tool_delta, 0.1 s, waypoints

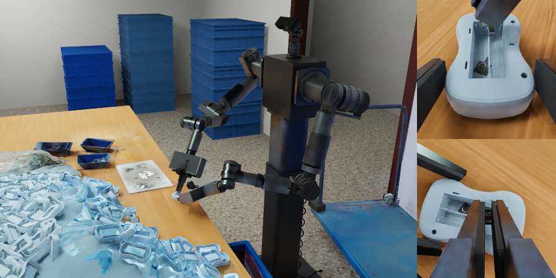R -129 824 1623, -31 82 -49, -84 0 54, 4. L -104 846 1591, -59 51 63, 73 0 68, 51. Camera 867, 0 34 94, 100 0 0

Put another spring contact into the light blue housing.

R500499501500500500496 L501500500501500499485
